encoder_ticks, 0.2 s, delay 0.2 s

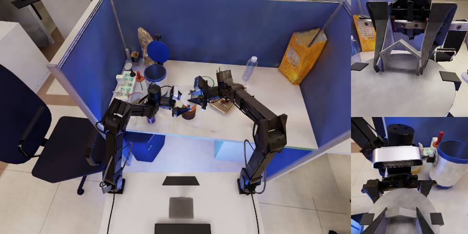R joints 15 99 77 -24 -54 -42, 375 -47 209, 14 89 -43, 99 -16 0, 36. L joints -23 121 68 48 67 6, 375 -44 157, -4 -100 0, -100 4 2, 67. Camera -172 12 916, 52 1 -85, 1 -100 -1
2222,3170,2927,1771,1434,1569,36,1792,3421,2821,2597,2811,2121,67

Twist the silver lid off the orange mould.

2203,3333,3178,1366,1332,1204,23,1797,3449,2878,2517,2896,2162,54
